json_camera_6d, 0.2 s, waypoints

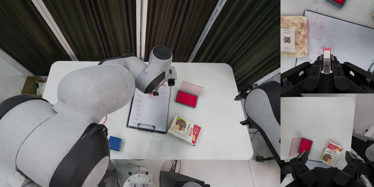R 376 64 592, -2 38 93, -1 93 -38, 85. L 70 -21 860, -2 38 93, 9 92 -38, 14. Camera 886, 1 -39 -92
{"right": {"position": [0.376, 0.064, 0.592], "rotation": [1.000, 0.017, 0.017, -0.010, 0.926, -0.377], "gripper": 0.085}, "left": {"position": [0.070, -0.021, 0.860], "rotation": [0.996, -0.074, 0.055, 0.089, 0.922, -0.376], "gripper": 0.014}}

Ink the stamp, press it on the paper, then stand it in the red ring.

{"right": {"position": [0.376, 0.064, 0.591], "rotation": [1.000, 0.017, 0.017, -0.010, 0.926, -0.377], "gripper": 0.085}, "left": {"position": [-0.029, 0.021, 0.823], "rotation": [0.997, -0.068, 0.040, 0.078, 0.920, -0.385], "gripper": 0.000}}
